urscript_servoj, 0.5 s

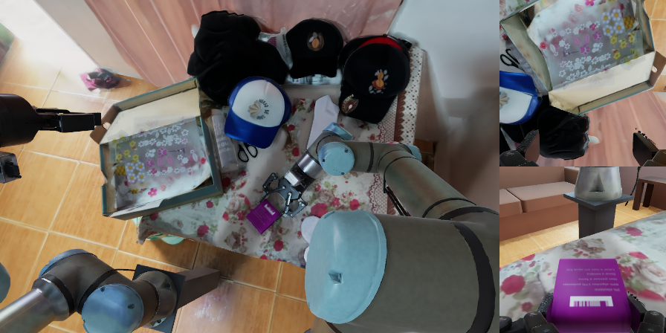R joints 94 -59 110 -88 -56 24, 324 6 23, -70 52 -49, 60 80 0, 69. L joints 73 -127 111 -104 -82 -15, 371 373 443, 51 1 -86, -2 100 0, 88. Camera 200 -47 868, 28 16 -95, 20 -97 -11
servoj([1.6464, -1.0314, 1.9199, -1.5426, -0.9747, 0.4207]) # right
rq_move(54) # right
servoj([1.2798, -2.2246, 1.9458, -1.8197, -1.4268, -0.2593]) # left
rq_move(0) # left

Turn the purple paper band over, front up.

servoj([1.5991, -1.1234, 1.9761, -1.5489, -0.9153, 0.1639]) # right
rq_move(171) # right
